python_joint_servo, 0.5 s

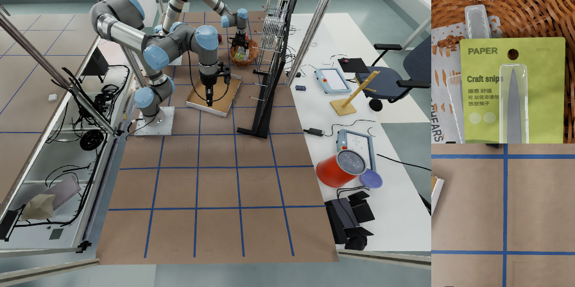R joints 53 -103 99 -87 -89 -37, 402 -504 357, 0 0 -100, 1 -100 0, 88. L joints -81 -120 -98 -48 91 119, 648 348 49, 5 2 -100, -93 35 -4, 87. Camera 433 -1113 997, -1 48 -87, 100 -1 -1
right.servo_j([0.922, -1.789, 1.732, -1.516, -1.549, -0.652])
right.gripper.move(0.088)
left.servo_j([-1.413, -2.094, -1.719, -0.830, 1.596, 2.083])
left.gripper.move(0.087)

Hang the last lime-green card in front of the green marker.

left.servo_j([-1.416, -2.099, -1.715, -0.828, 1.600, 2.082])
left.gripper.move(0.084)
